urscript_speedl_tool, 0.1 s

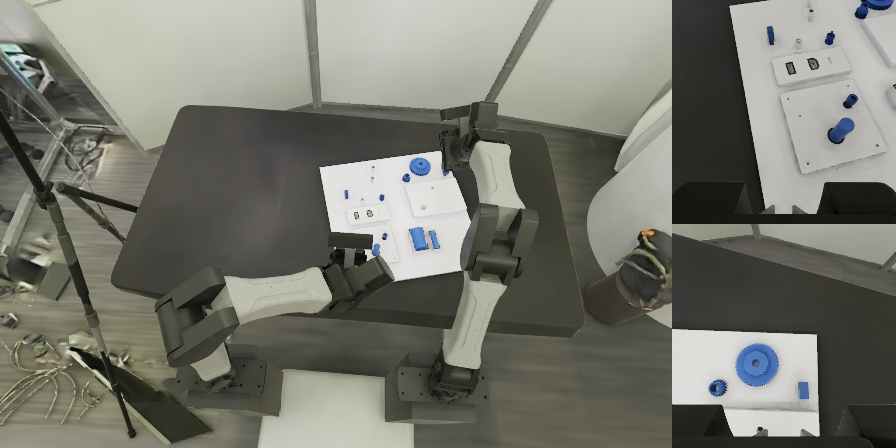R 302 833 617, -11 80 59, 98 -1 20, 28. L 30 876 325, 6 71 70, 100 -1 -8, 15. Camera 934, 0 88 47, 100 0 0

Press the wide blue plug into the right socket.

speedl(in_tool([-0.017, 0.030, 0.059, 0.00, 0.04, 0.02]), a=5) # right
rq_move(158) # right
speedl(in_tool([-0.005, 0.000, 0.001, 0.00, 0.00, 0.00]), a=5) # left
rq_move(205) # left
